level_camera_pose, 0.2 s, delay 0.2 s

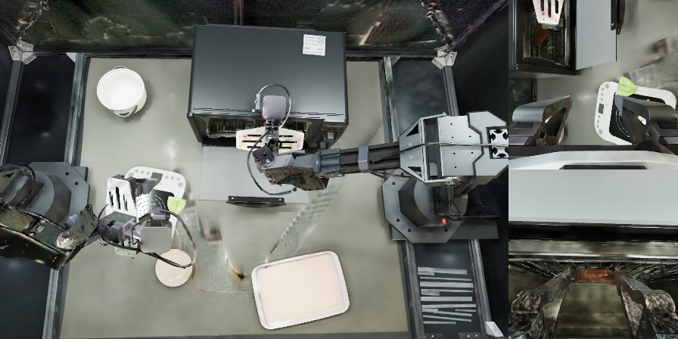R 66 795 318, 1 65 76, -100 1 1, 55. L -169 689 112, 42 77 48, -2 54 -84, 55. Camera 870, 4 97 24, 100 -4 0
R517699330501565576400501501055 L458672278542577548498554416055

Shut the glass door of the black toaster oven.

R518693309498565576400501496055
